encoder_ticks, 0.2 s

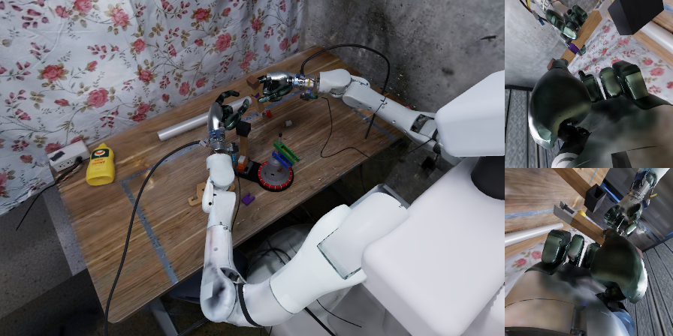R joints -40 -34 -20 -100 19 -5 28, 580 -5 303, -10 100 -1, -99 -10 3, 16, tips 44 -143 241, 43 -169 240, 37 -138 147, 59 -137 142, 72 -143 123. L joints 46 51 32 -106 -32 -12 7, 574 59 337, 12 -99 2, 99 11 -3, 33, tips -34 150 231, -32 193 230, -9 153 138, 12 156 132, 27 165 118. Camera -57 482 1002, 47 -35 -81, -59 -80 0
1594,1661,1824,915,2261,1992,2371,16,44,-143,241,43,-169,240,37,-138,147,59,-137,142,72,-143,123,2569,2632,2416,837,1682,1910,2123,33,-34,150,231,-32,193,230,-9,153,138,12,156,132,27,165,118

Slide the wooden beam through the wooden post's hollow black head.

1594,1661,1823,915,2262,1991,2370,0,44,-143,241,43,-169,240,37,-138,147,59,-137,142,72,-143,123,2563,2622,2423,832,1691,1921,2130,36,-34,150,231,-32,193,230,-9,153,138,12,156,132,27,165,118
